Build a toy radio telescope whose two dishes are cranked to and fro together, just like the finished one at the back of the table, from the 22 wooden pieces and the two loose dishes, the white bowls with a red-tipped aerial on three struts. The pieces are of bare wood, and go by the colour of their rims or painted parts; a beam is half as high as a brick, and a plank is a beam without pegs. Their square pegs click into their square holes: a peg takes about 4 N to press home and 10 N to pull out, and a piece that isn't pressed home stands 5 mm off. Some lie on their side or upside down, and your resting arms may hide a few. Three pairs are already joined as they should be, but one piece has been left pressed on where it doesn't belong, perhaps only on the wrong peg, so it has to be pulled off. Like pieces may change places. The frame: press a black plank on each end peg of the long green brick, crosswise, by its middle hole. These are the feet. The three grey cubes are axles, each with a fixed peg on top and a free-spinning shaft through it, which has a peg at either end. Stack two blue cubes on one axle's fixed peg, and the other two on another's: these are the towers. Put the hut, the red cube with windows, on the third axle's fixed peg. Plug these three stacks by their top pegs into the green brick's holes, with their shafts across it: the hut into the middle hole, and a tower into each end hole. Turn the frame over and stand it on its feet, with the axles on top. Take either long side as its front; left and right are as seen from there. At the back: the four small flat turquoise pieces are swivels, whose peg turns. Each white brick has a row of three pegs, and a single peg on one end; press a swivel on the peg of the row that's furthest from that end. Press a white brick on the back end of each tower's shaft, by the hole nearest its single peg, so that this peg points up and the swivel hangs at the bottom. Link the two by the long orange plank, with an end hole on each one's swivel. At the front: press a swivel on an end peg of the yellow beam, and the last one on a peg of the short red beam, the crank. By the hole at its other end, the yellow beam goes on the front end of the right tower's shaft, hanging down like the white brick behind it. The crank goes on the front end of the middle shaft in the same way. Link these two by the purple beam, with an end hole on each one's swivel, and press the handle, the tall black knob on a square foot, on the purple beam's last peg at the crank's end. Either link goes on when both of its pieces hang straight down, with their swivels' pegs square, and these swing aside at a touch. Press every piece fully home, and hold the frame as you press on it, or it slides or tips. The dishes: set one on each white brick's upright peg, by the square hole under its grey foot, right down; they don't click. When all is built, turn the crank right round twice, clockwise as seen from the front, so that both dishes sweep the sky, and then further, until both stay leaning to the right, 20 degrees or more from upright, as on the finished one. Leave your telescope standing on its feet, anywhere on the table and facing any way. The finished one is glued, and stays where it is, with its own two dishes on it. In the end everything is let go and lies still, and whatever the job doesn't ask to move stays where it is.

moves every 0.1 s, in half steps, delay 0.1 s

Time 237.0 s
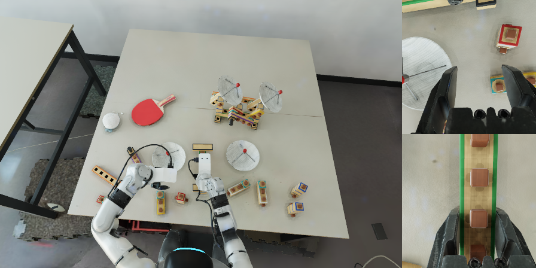C562 R507754334493588547600507502032e527714277 L475730321551586510497514401050e431689275

R479456481503486546490 L520492493544518495500
R479462481503486546490 L518490493544518495500
R477464482501486546490 L520490493544518495500
R479466481501486546490 L520490493544518497500
R479466479501486548490 L516490493544516497500
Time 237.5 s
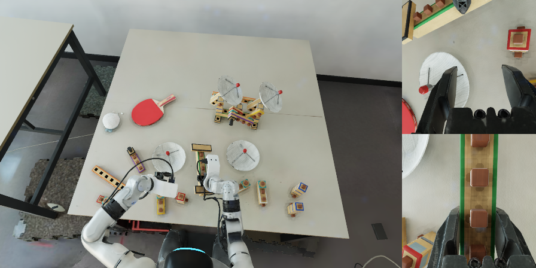C562 R505747329463581546592537509032e534719274 L478729319556578530487544411050e426690268

R478466477501486548490 L518490493544518497500
R476464478501486548490e543510487 L518490493542518495500
R479462479503486548490e545508485 L518492493542518495500
R476464478501486550490 L516492493542516497500
R470462476502484552490 L515492491544516497500
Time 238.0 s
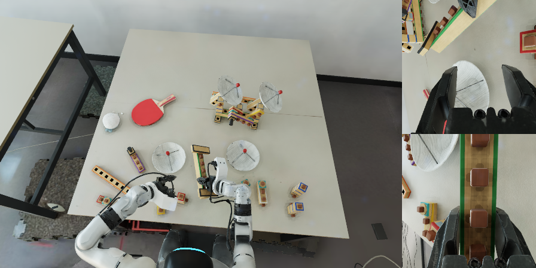C562 R504743325436565542575564516032e542721271 L480727318562564546479570431050e422690263

R478462477501488550490 L515494489542516497500
R481462479501488548490 L513498489542516497500
R480462477501488548490e529502486 L513496489542516497500
R485462481501488548490e529500488 L511498487542516499500
R485464479499488550490 L513498487542516499500
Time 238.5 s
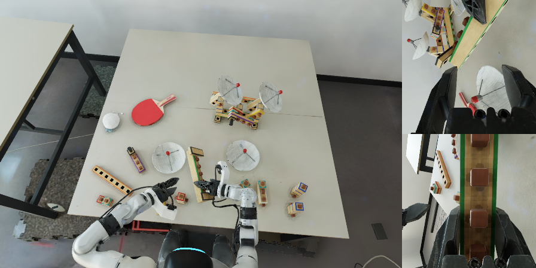C562 R501737320415541535549584522032e547723268 L483725316569545557476588460050e421691260

R482462477500488552490 L513498487540516499500
R489464481499490548490 L513498487540516497500
R493464480499490548490 L513498487540516497500
R493466482499490546490 L513500485540516497500
R495468482499490546490 L511500487542516499500
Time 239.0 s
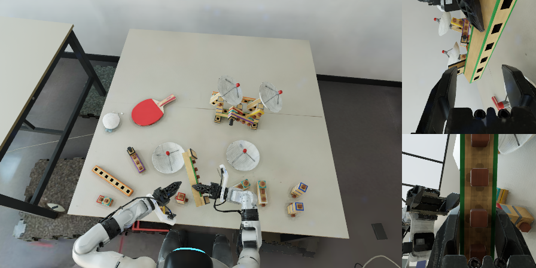C562 R498732315404510525516596524032e549723266 L486724314577525559475597492050e420693259

R495468482501492546490 L511500487540514499500
R499476488500494532490 L507502491526510500500
R500480494500496524490 L510504497516506499500
R502482496499498520490 L512506501508504499500e504524504
R502480498501500520490 L514508503506502500500
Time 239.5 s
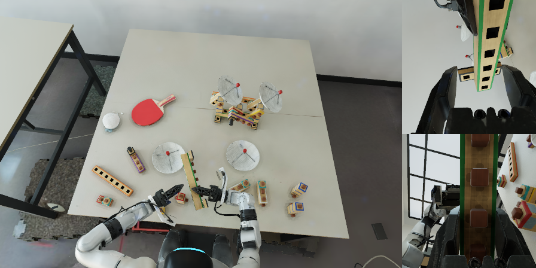C562 R497728312403488520493597523032e549724266 L488723313581511557476596516050e421697260

R500480496501498520490 L514502505506502500500
R500482496501498520490 L517498507508502501500
R500484496499498520490 L515502507508502501500
R502484500501500514490 L510502503
R502488502501500510490 L504504502
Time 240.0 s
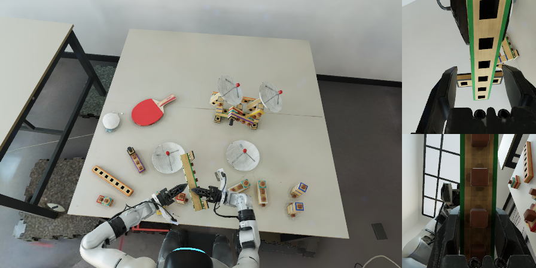C562 R496727310404477517482596523032e548725266 L491723314583508556477595520050e422700262

R504488502500502506490
R504490504 L502504498
R504486504500502506490 L502502498
R504488504500500506490 L502502496
R502492502
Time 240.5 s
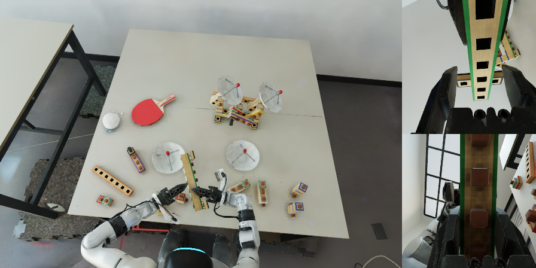C562 R496726310405476518480595523032e548725266 L492723315582508556477595521050e422701262

hold
hold
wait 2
L513500509
L525500516500500498500
L523500518
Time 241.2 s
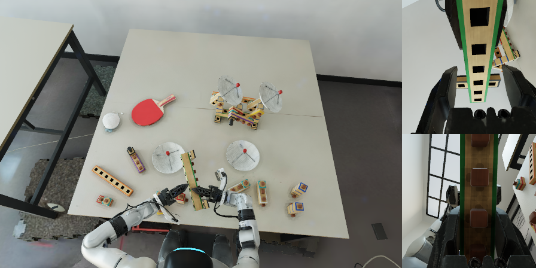C562 R497725310405474517479595523032e548724266 L493723315583507555477595521050e423702263

L517502517
L513502517500498500500
L515500515
L513502513500500498500
L513500511
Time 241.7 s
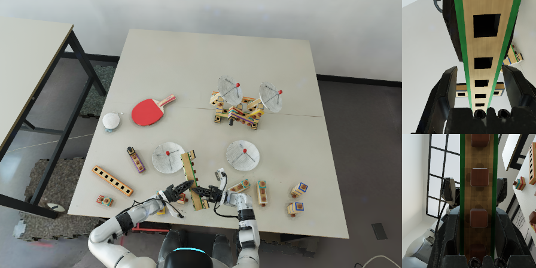C562 R497725310405474517479595523032e548724266 L498723318583506556479595521050e426705266

L513502511
L513500509
L506502506500500500460
L504502502500500500460
L502502500500500500462
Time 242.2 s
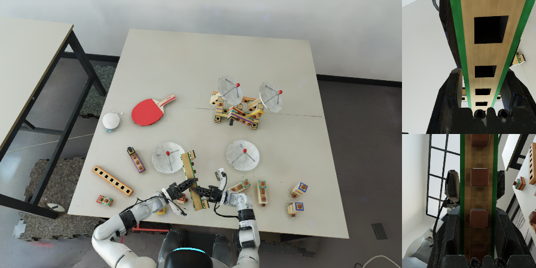C562 R497725310405474517479595523032e548724266 L500724320583505556479595521035e428706268

L502500500500500500469
L502500500500500500469
L502500500500500500469
hold
hold
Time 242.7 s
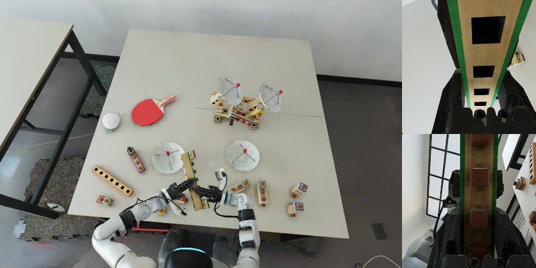C562 R497725310405474517479595523032e548724266 L500724320583506556479595521032e428706268

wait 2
R500500500500500500521
R500500500500500500521
R500500500500500500517
L500494500
L500496500
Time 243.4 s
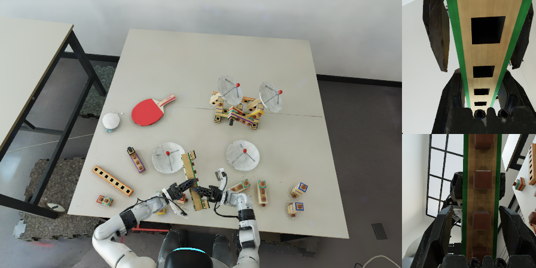C562 R497725311405474518479595523051e548724266 L500724320583507556478595521032e428706268

L500496500
L498496502
R514504497 L504498500495498514490
R528506496 L508498495488496529490
R542512493500502496500 L511502491483496539490
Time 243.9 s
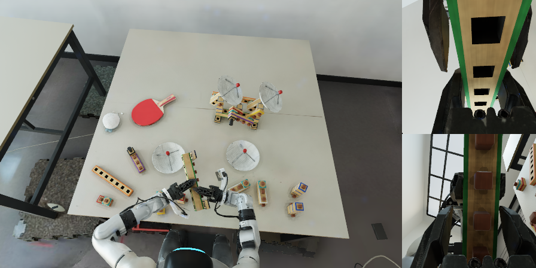C562 R498725311405473518478595524051e549724266 L501724319582511556474595520032e428705269

R552518494499504492500 L509508491479494540490
R560516494503506490500 L508516493479494542490
R566514494505506486500 L506520494479492542490
R566512496507510481500 L507524491479492542490
R562508500509512479500 L507530489477492542490
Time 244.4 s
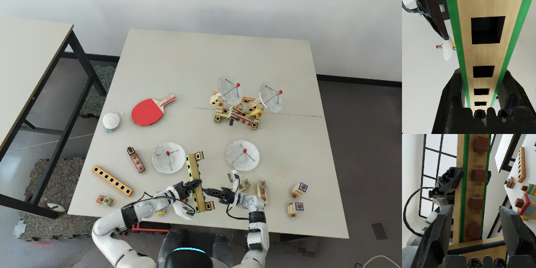C562 R510727310404480521486595527051e556722263 L504724318573542554446584508032e430699273

R556506500509512481500 L503534492479492544490
R558504502509512479500 L501536492479492544490
R558506502511514479500 L500540494479492544490
R560504504511514479500 L500540496479490544490
R560504504511514479500 L498544498479490546490
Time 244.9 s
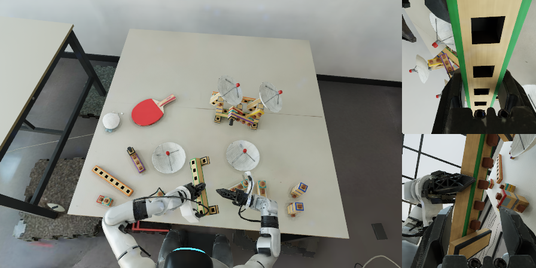C562 R523728309404493528502594534051e563719259 L507730315554569548423564496032e439696280

R562502504510514477500 L500546496479490546490
R562504504510514477500 L498548496479490546490
R562504504511514479500 L494550498479488546490
R550504503507512483500 L494552498481488545490
R542504503505512488500 L496552496481490545490
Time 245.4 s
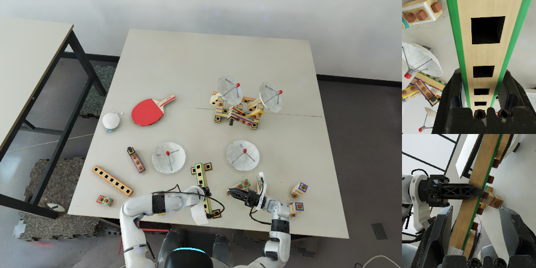C562 R534728310407505536520590540051e568715256 L510739312527588538407535486032e453694287

R526504502503508492500 L494554498483490545490
R518504501502506494500 L490550503485490541490
R512502501 L488540503488492533490
R512502501 L484532507494492522490
R510502501 L486528507497494514490
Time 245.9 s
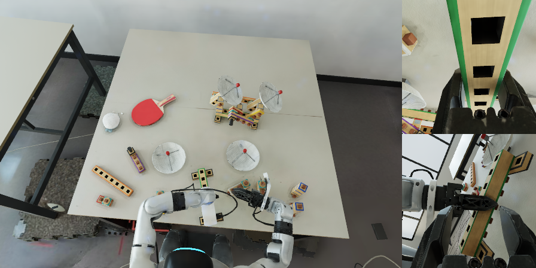C562 R537728310408507538524588541051e569714254 L512749311501596528402507480032e467696288

R510502501 L490526505497496510490
R508502499 L490522503499496508490
R504502500 L492520505499496508490
L492520503499498508490
L492520503499498508490
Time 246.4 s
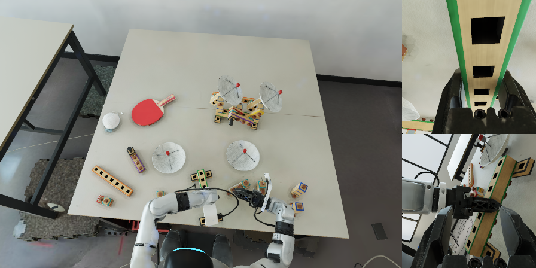C562 R538728310409508540526588540051e570714254 L512754311496597526402502479032e470698287

L490520503498498506490e510496499
L492514503e508494499
L490506503
L492504503
L492502505
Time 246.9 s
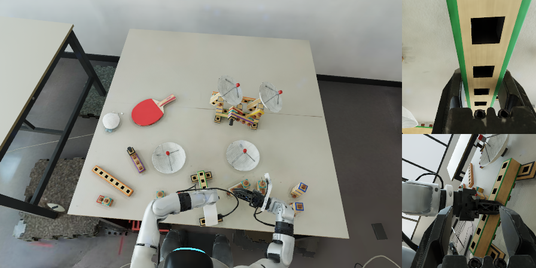C562 R538728310409508540526588540051e570714254 L512756311495597525402500479032e472698287

L492500505
L492500505
L494500504
L496500502
hold
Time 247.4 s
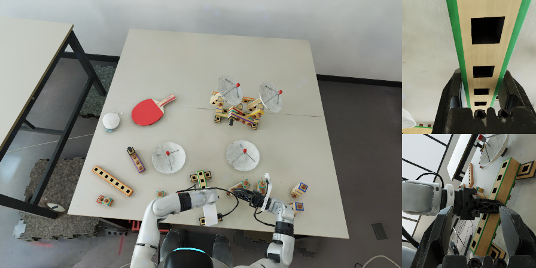C562 R538728310409508540526588540051e570714254 L511756311494597525402500478032e472698287

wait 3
L500506500
L498512500500500502490
L498512500
L498514500500500504490
L498516498
